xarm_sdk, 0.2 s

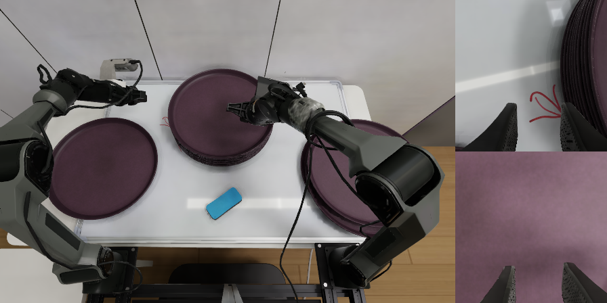R 398 -77 144, 42 15 -90, -12 -97 -22, 29. L 475 265 142, 45 -41 -80, -26 -91 32, 26. Camera -1 -2 761, 42 -1 -91, -2 -100 0
right.set_servo_cartesian([398.4, -76.6, 143.6, -166.3, -22.6, -12.3])
right.set_gripper_position(243)
left.set_servo_cartesian([475.2, 265.1, 142.0, 157.8, -30.8, -4.0])
left.set_gripper_position(216)

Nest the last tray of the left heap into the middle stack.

right.set_servo_cartesian([374.0, -4.1, 145.5, -163.5, -25.1, -13.6])
right.set_gripper_position(249)
left.set_servo_cartesian([439.3, 334.0, 142.3, 161.8, -31.0, -6.2])
left.set_gripper_position(221)
